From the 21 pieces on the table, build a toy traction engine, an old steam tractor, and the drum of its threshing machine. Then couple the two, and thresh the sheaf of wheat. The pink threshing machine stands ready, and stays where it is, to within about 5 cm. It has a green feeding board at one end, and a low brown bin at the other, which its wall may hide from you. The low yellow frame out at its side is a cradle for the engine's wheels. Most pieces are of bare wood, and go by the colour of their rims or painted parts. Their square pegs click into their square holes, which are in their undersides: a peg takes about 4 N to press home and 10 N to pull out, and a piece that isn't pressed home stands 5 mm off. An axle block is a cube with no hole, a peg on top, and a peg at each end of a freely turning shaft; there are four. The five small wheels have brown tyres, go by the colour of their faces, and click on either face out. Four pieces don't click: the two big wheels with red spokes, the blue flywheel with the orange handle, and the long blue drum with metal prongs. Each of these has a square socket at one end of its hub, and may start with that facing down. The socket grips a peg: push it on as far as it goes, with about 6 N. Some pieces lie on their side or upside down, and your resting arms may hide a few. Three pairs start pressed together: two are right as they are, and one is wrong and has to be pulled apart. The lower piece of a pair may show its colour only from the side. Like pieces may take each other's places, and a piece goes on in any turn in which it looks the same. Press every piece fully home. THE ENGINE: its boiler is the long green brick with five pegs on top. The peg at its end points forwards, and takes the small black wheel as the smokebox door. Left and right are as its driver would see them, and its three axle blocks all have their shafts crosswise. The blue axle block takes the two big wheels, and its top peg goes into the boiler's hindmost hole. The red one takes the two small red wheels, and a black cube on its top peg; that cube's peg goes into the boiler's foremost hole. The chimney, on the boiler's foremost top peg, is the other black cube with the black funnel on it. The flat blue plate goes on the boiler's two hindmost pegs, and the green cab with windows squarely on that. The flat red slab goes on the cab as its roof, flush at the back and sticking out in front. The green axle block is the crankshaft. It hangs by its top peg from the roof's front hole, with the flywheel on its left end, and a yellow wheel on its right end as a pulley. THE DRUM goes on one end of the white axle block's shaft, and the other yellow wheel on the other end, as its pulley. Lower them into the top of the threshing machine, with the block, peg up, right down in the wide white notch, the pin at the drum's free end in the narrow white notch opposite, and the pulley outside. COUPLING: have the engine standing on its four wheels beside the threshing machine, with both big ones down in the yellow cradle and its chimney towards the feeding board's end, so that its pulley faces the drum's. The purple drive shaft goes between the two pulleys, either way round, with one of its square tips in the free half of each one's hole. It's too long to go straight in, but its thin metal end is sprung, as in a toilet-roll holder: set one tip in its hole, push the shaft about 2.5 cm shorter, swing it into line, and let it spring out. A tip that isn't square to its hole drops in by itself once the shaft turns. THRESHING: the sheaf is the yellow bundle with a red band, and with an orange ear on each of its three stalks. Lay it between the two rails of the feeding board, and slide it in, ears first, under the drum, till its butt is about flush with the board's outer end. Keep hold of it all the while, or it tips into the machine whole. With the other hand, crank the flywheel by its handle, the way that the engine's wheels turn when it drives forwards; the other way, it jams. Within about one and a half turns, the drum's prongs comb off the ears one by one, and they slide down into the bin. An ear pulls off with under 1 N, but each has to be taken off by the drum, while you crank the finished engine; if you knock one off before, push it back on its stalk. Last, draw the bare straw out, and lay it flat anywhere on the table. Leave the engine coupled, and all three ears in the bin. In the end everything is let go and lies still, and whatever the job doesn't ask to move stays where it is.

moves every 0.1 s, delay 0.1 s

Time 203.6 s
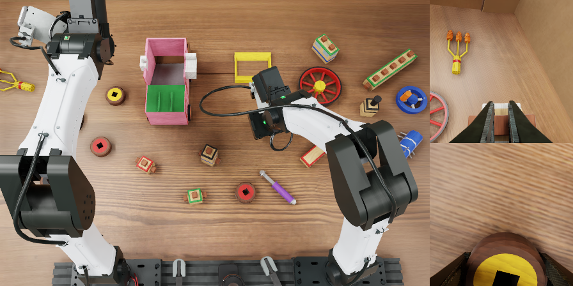C571 R529727340490596525596502528051 L411668369427550546534468588013

L527488486510501501490
L530490484510501501490
L536491483511502500490
L528491485509502500490
L525494484509501499490
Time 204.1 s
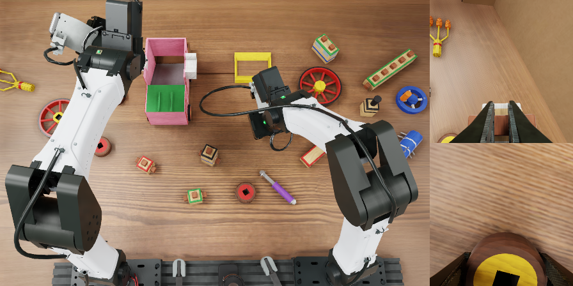C571 R529727340490596525596502528051 L427665367431545557539457581013

L528495483510502499490
L535497481512503498490
L526496483509502499490
L524498482509502498490
L527499481511502497490
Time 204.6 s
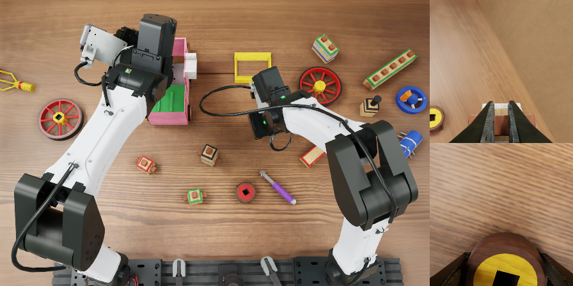C571 R529727340490596525596502528051 L442665365437540567544448573013

L533501478511503497490
L524500481509502498490
L521502481509502497490
L524503479510502496490
L531505476510504495490
